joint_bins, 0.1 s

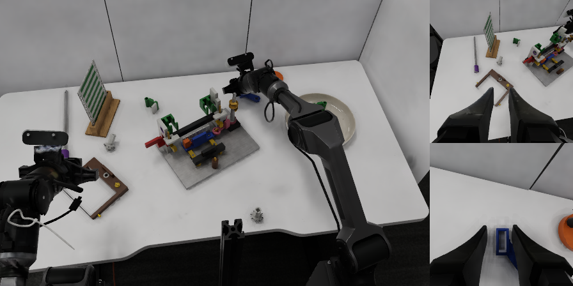R joints 19 147 -122 -3 29 2, 614 -131 31, 61 17 -78, 27 -96 1, 34. L joints -3 37 -48 -4 58 6, 198 284 296, 71 -10 -69, -14 -99 0, 19. Camera -291 43 1039, 57 -6 -82, -10 -99 0

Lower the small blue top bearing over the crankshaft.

128 128 129 128 128 128 88 128 128 128 128 128 128 46
